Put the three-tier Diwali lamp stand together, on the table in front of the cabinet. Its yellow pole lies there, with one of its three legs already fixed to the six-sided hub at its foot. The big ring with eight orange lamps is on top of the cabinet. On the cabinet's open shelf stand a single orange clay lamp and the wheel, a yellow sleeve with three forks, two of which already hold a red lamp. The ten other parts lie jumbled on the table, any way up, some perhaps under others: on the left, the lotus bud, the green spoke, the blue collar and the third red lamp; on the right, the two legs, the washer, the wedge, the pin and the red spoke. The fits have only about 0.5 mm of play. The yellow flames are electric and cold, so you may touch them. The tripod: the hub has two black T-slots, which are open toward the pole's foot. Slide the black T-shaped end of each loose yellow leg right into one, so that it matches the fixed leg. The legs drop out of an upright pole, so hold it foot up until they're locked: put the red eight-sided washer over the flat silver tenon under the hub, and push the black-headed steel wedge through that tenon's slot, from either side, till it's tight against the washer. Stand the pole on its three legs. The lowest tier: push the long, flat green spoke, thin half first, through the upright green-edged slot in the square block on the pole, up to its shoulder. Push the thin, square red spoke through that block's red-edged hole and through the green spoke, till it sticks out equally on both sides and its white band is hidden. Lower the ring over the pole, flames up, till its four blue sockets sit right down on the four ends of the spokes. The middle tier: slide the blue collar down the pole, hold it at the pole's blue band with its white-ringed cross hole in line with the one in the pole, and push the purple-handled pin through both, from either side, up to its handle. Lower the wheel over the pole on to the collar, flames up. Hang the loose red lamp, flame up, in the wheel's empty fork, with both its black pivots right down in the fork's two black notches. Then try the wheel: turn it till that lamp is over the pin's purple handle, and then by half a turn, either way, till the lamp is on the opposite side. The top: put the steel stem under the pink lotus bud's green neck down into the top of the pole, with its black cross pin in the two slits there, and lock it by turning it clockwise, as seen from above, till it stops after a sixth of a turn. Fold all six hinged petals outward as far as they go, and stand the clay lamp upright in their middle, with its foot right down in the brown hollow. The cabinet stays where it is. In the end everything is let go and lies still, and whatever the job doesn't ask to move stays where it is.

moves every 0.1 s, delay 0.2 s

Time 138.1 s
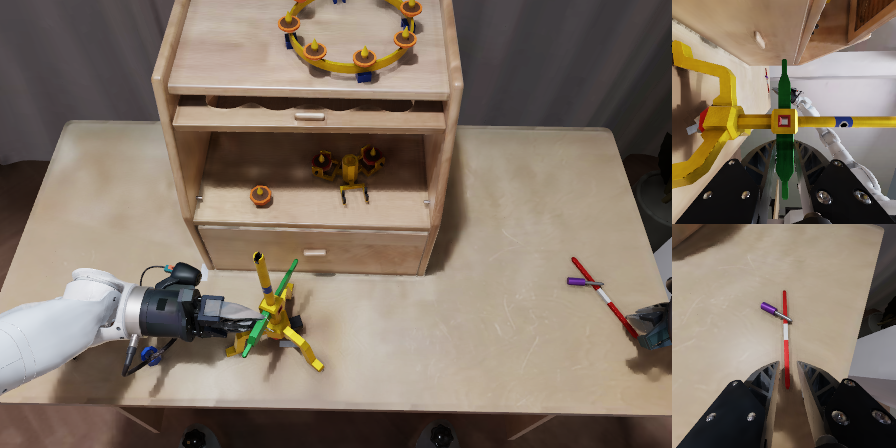C559 R624712333479586546590499544020e609608244 L474685319600501493501400501020e391632268

R500506502
R499507503
R497508503
R498506502
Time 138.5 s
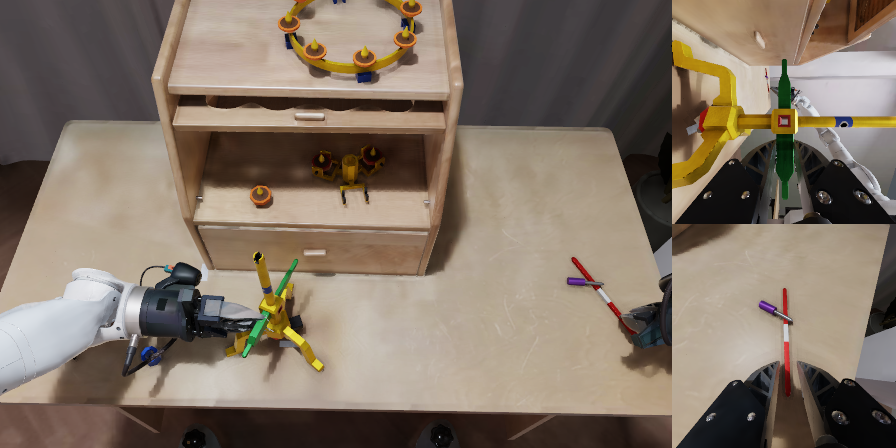C559 R624715334479586546590499544020e608609246 L474685319600501493501400501020e391632268

R499505502
R499505503
R499503501
hold
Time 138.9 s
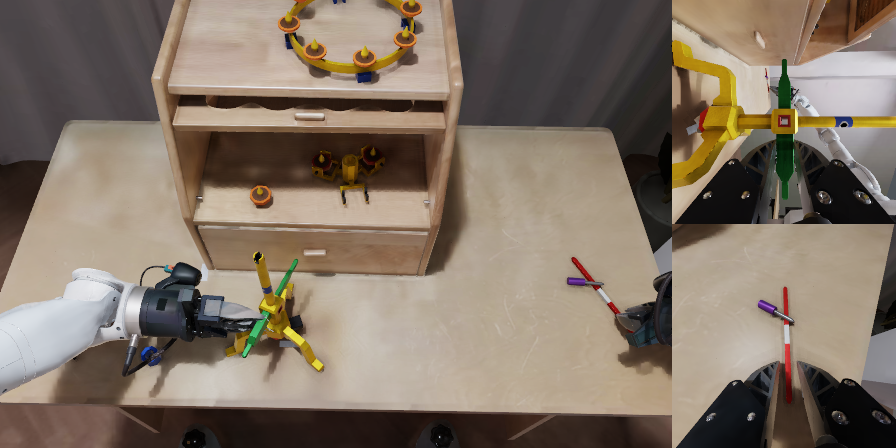C559 R623717335479587545590499544020e607610248 L474685319600501493501400501020e391632268

hold
hold
R500501500500500500480
R500501500500500500480
R500501500500500500492
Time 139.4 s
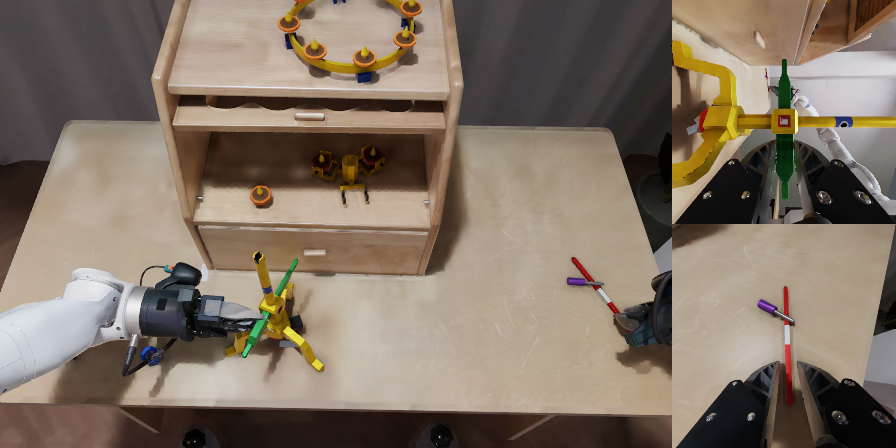C559 R623717335479587545590499544014e607610249 L474685319600501493501400501020e391632268

R499501500500500500494
R499501500500500500494
R499500500500500500494
hold
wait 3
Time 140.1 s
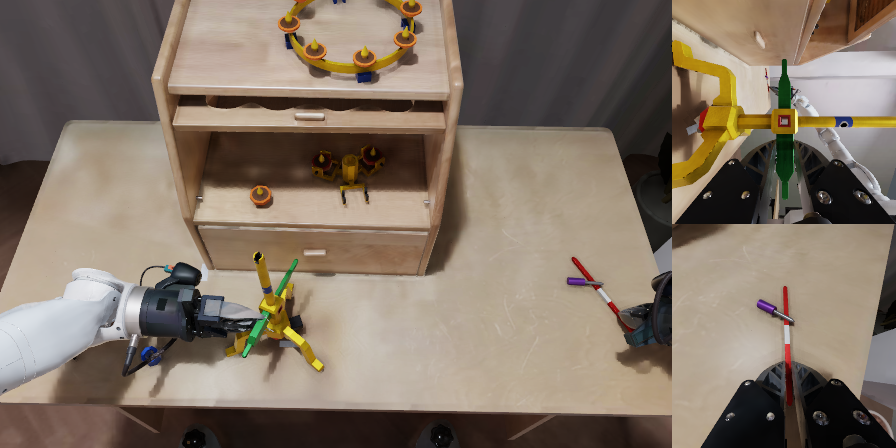C559 R623717335479586546590498544006e607611249 L474685319600501493501400501020e391632268

R502500500
R504500499
R510500498
R514499498
R514495499
R511490500
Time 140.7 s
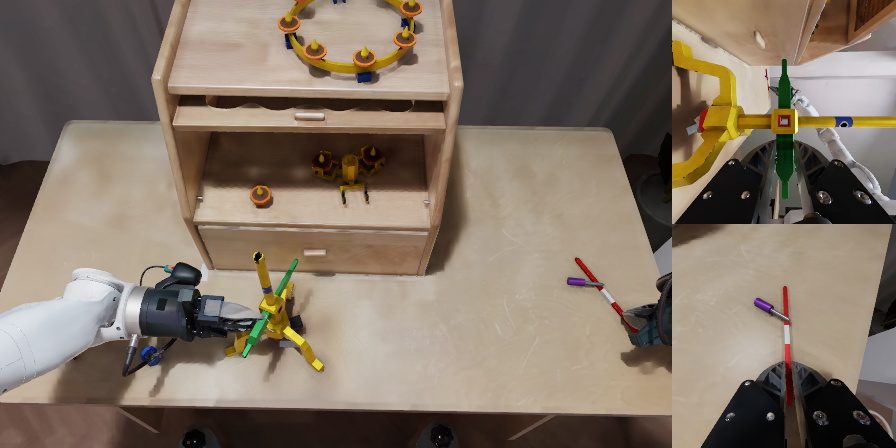C559 R625717335479586546590499545006e607611249 L474685319600501493501400501020e391632268

R502482500
R495476499501499500494
R479479499502496501494
R468484498501495501494
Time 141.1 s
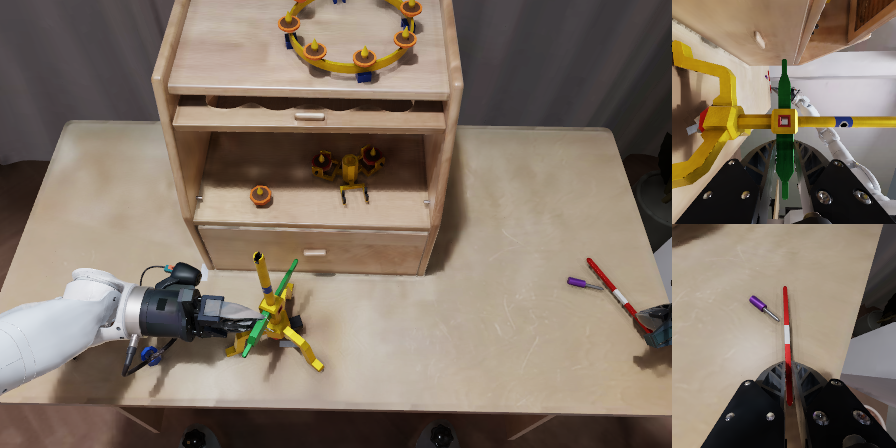C559 R628713333479587544589498545006e607609247 L474685319600501493501400501020e391632268

R469488497501495501494
R468488498501495501494
R467490495501495500494
R463490496501494501494
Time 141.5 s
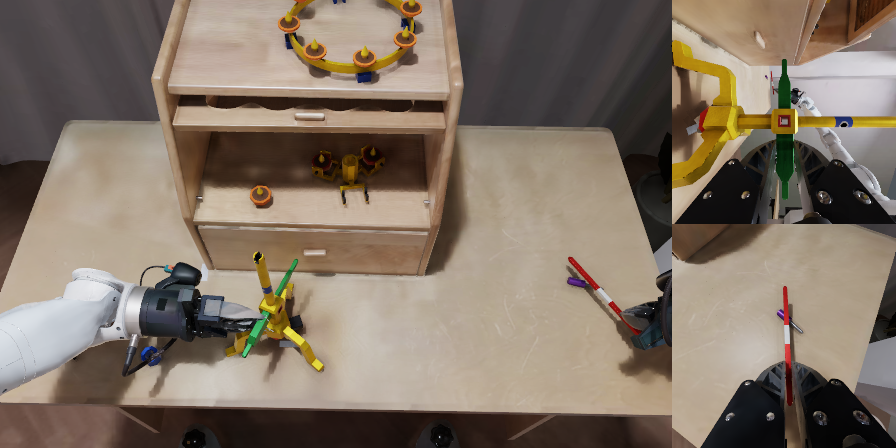C559 R617708331476587543586499550006e610606240 L474685319600501493501400501020e391632268

R476493497501496501494
R477492498501496500494
R472491495500495500494
R464489496501494501494
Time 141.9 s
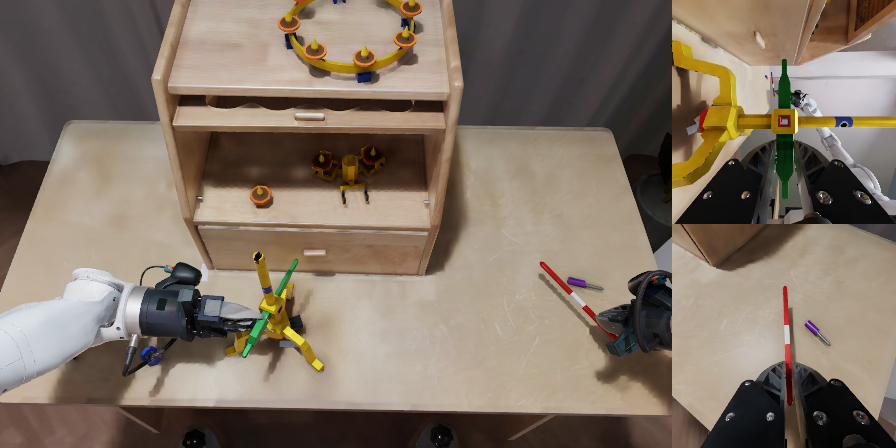C559 R606706329473587542583499556006e610604235 L474685319600501493501400501020e391632268

R478492498501496500494
R478493497501496500494
R471492495501495500494
R464490494500494501494
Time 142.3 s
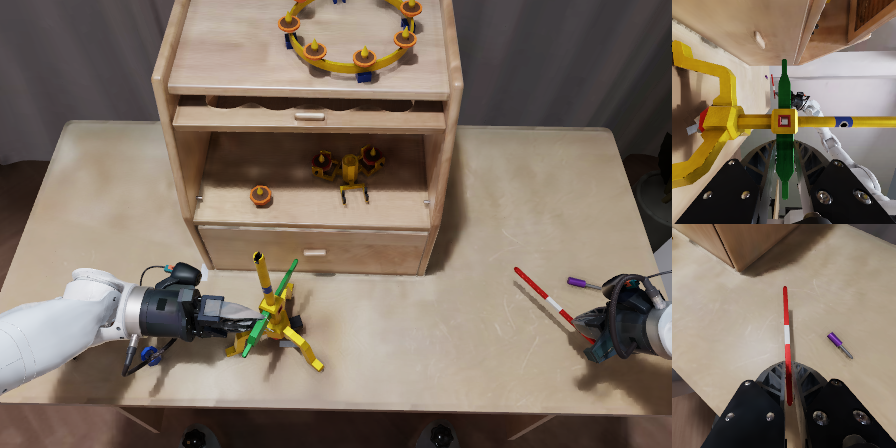C559 R594703326470587540579499562006e611604232 L474685319600501493501400501020e391632268

R478492498500496501494
R479492498501496500494
R471492495501495500494
R464490494501494501494
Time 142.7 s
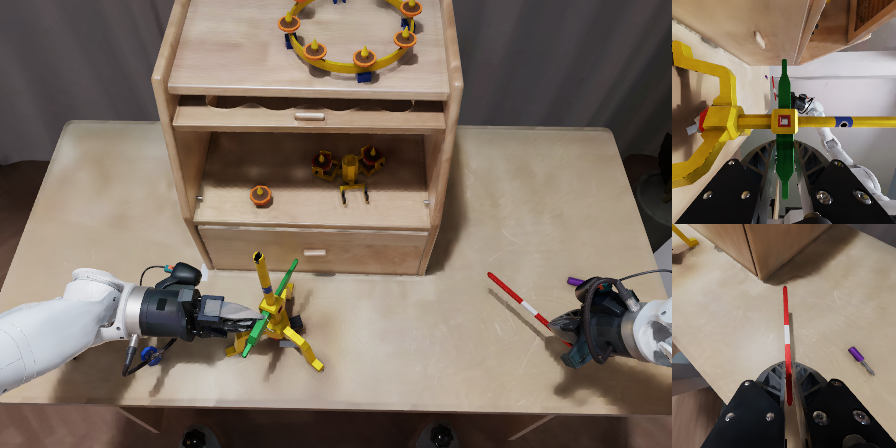C559 R584701324467587537574500567006e611603230 L474685319600501493501400501020e391632268

R479493497501496500494
R479493497501496500494
R472492495500496500494
R464490494500494500494
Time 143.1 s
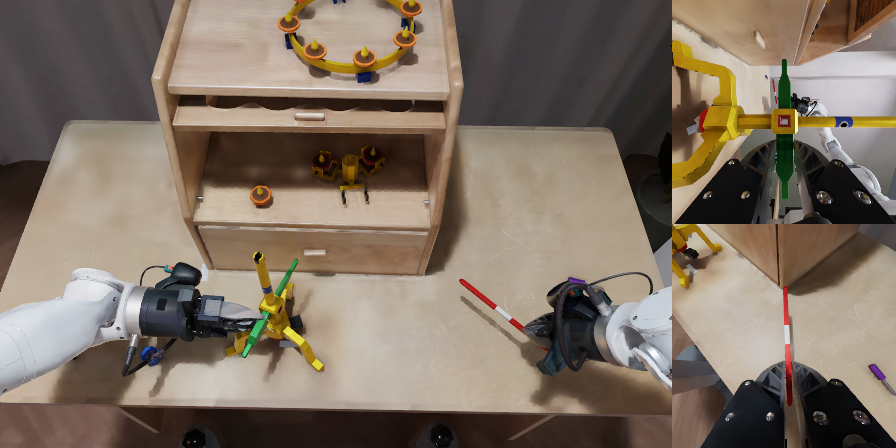C559 R572699321464587535569500572006e611603229 L474685319600501493501400501020e391632268

R477492498501496500494
R477493498501496501494
R471492495501495500494
R464490494501493500494
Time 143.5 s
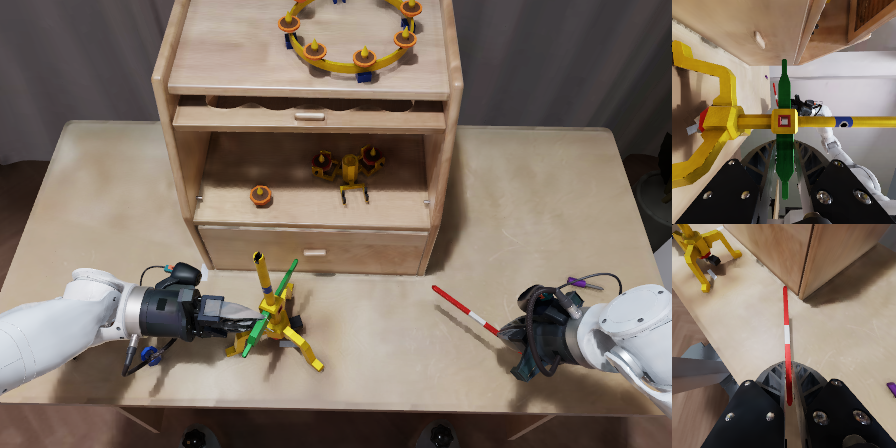C559 R561696319462587532565500576006e611603230 L474685319600501493501400501020e391632268

R477493497500496501494
R477493497500496501494
R471492496501495500494
R463490494501494500494
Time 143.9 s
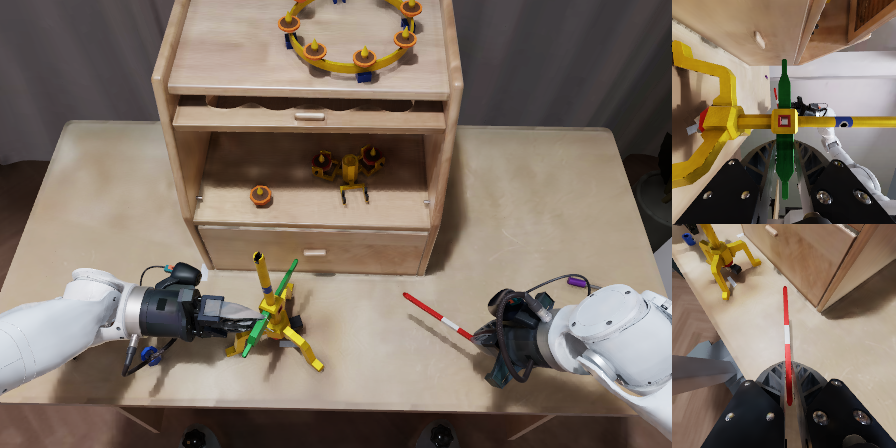C559 R550694316460587529559500581006e611603233 L474685319600501493501400501020e391632268

R478493496500496500494
R477493497501496501494
R471492495501495500494
R464490493500493500494
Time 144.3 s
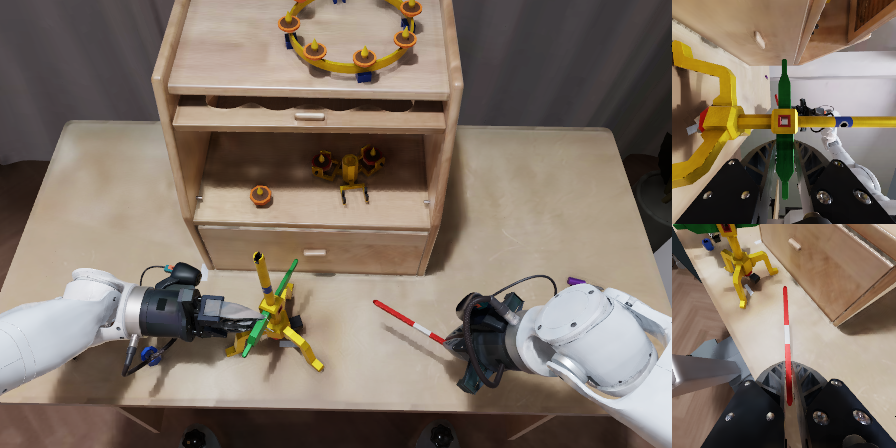C559 R539692314458587527554500584006e610604237 L474685319600501493501400501020e391632268

R478493497500496500494e498508509
R478493498501496500494e498510509
R472494494500495501494
R469493493500495501494
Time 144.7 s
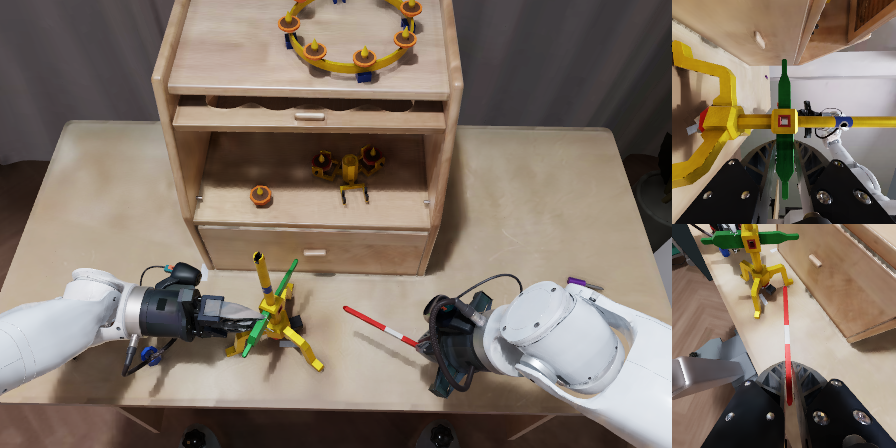C559 R529689311457587524549500587006e609606242 L474685319600501493501400501020e391632268

R478494496501496500494
R482495498501497501494
R485496501500498500494
R487497501
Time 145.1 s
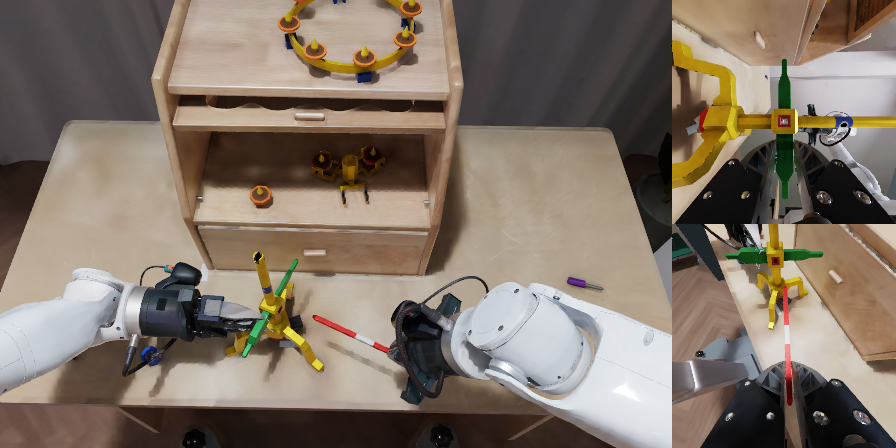C559 R518687309455587521543500590006e608608248 L474685319600501493501400501020e391632268

R490496502
R492497502501499500494
R492497501
R494498501
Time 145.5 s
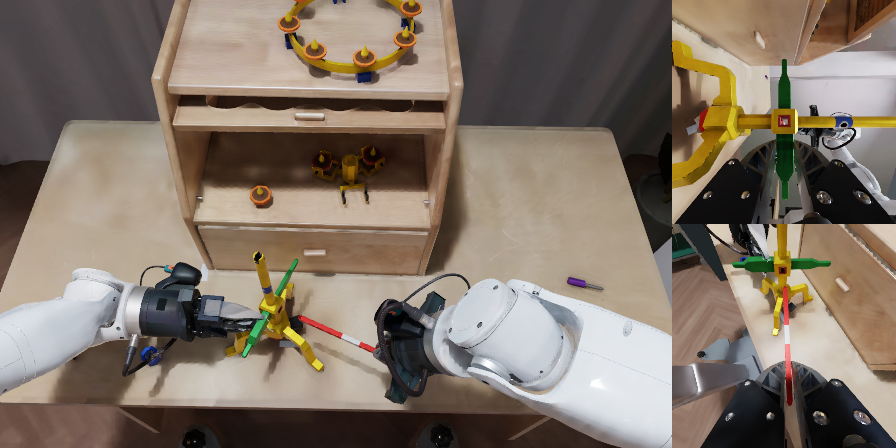C559 R513686309455587520542501591006e606609252 L474685319600501493501400501020e391632268

R494498502
R494498503
R496499503e498494506
R499499502e499494504
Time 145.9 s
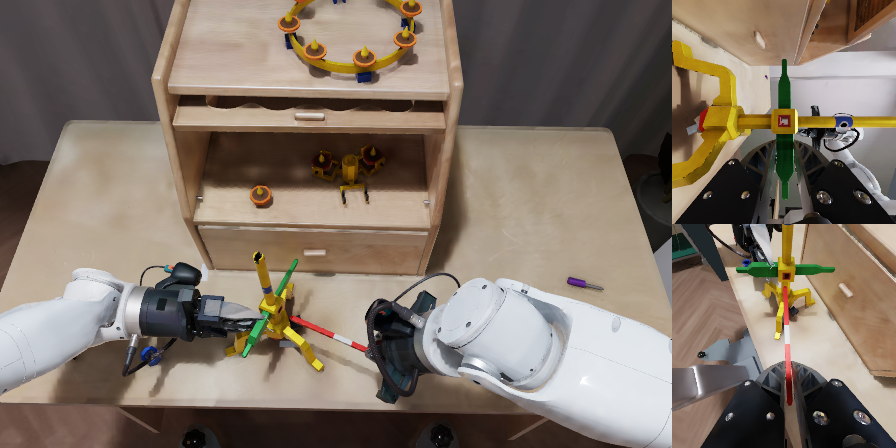C559 R511686309454587520541500591006e605610254 L474685319600501493501400501020e391632268

R501499502
R500499502
hold
hold
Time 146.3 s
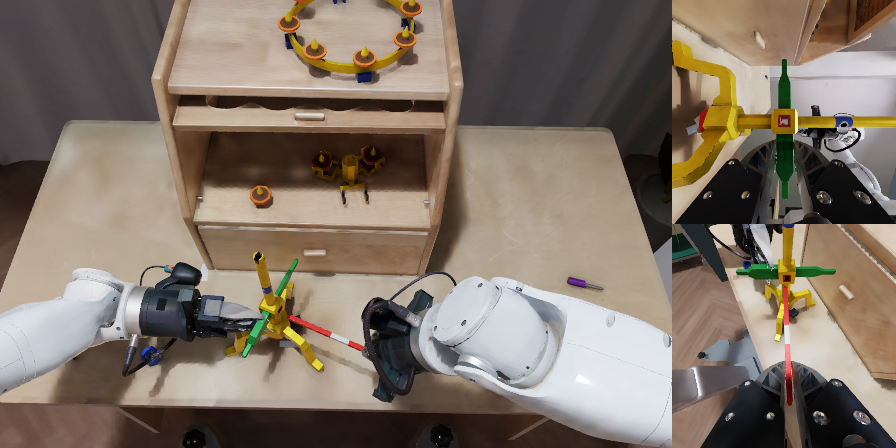C559 R510686309454587520541500591006e605609255 L474685319600501493501400501020e391632268

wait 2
R499498503500499501494
R497497504
R497497503
R496498502
R496499503
R497500502
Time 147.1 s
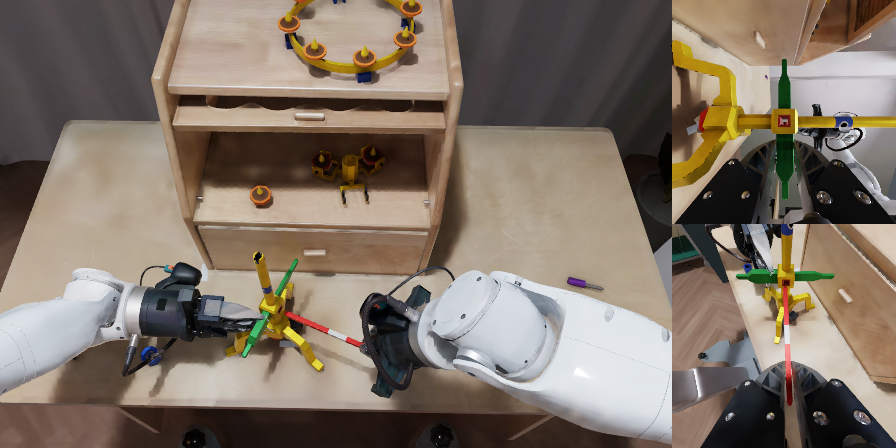C559 R509685310453586520540501592006e604609256 L474685319600501493501400501020e391632268

hold
hold
hold
hold
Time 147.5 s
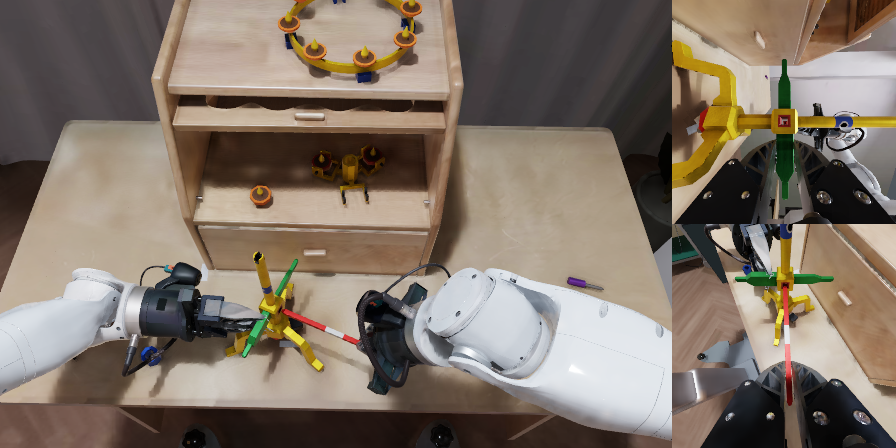C559 R508685311453586520540500592006e604609258 L474685319600501493501400501020e391632268

R499500500
R498500501499501500494
R496500502
R495500503
R495500502
R494500503
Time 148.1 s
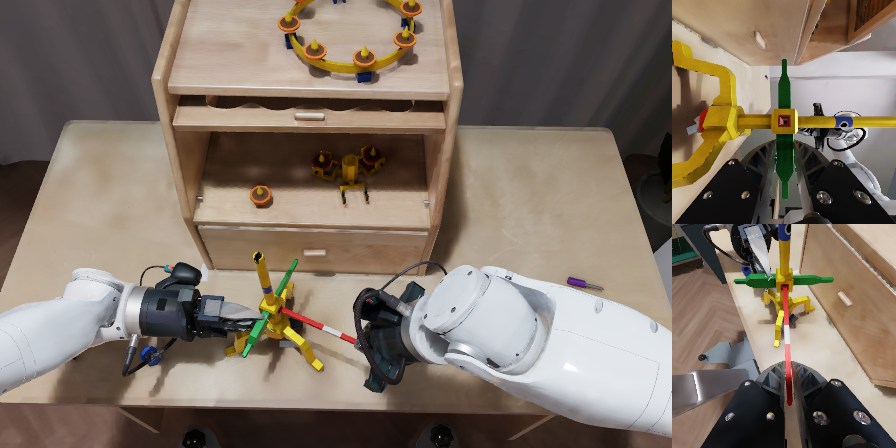C559 R507685312454586520541501591006e603609259 L474685319600501493501400501020e391632268

R495501502e497493508
R495500502e496492508
R495500503
R495500503
